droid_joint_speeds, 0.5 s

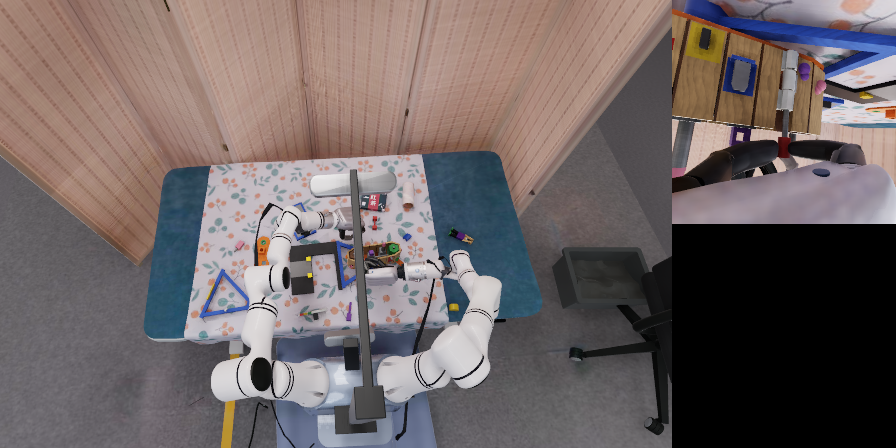R joints 40 -103 43 -31 -7 -82 141, 392 -74 111, 78 40 -49, -51 85 -12, 8, tips -6 101 112, -21 109 144, -26 82 95, -39 82 75, -56 86 66. L joints -90 -110 20 -1 133 55 -88, 481 -39 110, -48 -12 -87, 40 -91 -10, 0, tips 11 98 104, 37 110 135, 39 81 90, 54 82 79, 65 87 60. Camera -110 31 1359, 46 -1 -89, -7 -100 -2

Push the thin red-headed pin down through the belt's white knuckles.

[-0.01, 0.00, 0.01, -0.02, 0.00, 0.01, 0.00, 0.90, 0.000, 0.000, 0.000, 0.000, 0.000, 0.000, 0.000, 0.000, 0.000, 0.000, 0.000, 0.000, 0.000, 0.000, 0.000, 0.00, 0.00, 0.00, 0.00, 0.00, 0.00, 0.00, 1.00, 0.000, 0.000, 0.000, 0.000, 0.000, 0.000, 0.000, 0.000, 0.000, 0.000, 0.000, 0.000, 0.000, 0.000, 0.000]
